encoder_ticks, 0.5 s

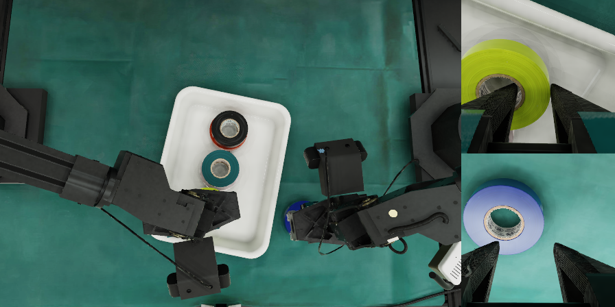R joints 28 5 33 0 51 110, -154 -181 61, -1 2 -100, 15 -99 -3, 42. L joints -19 26 3 0 61 61, -142 49 42, 0 2 -100, -17 99 2, 25. Camera -137 3 676, 16 -3 -99, 1 -100 3
2365,2101,2423,2045,2624,3295,42,1832,2343,2082,2053,2747,2743,25

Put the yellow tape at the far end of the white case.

2363,2130,2432,2049,2602,3291,43,1825,2352,2085,2050,2723,2743,10
